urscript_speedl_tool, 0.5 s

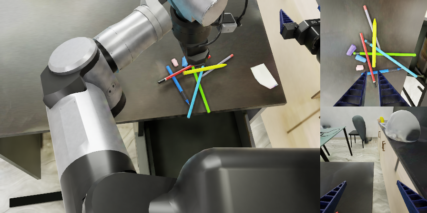R 400 667 538, -18 30 94, 98 2 18, 103. L 131 769 444, 19 98 7, 33 0 -95, 24. Camera 1160, 6 93 37, 100 -6 0

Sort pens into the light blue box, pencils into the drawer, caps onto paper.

speedl(in_tool([0.000, 0.000, 0.000, 0.00, 0.00, 0.00]), a=5) # right
rq_move(0) # right
speedl(in_tool([0.008, -0.001, 0.003, -0.01, 0.00, 0.04]), a=5) # left
rq_move(198) # left
